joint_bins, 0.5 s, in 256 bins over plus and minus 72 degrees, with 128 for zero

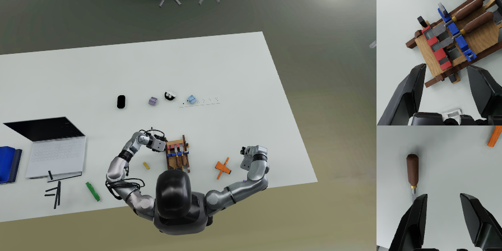R joints -99 -91 120 27 -49 -49 3, 240 -370 77, 19 -5 -98, 45 89 4, 38. L joints -90 63 -82 17 -34 -13 -66, 305 77 119, -5 -60 -80, -87 42 -26, 48. Camera 24 -35 1083, 38 -3 -93, -7 -100 0

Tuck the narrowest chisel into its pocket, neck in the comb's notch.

140 138 132 147 130 129 117 123 128 128 128 128 128 128 128 155
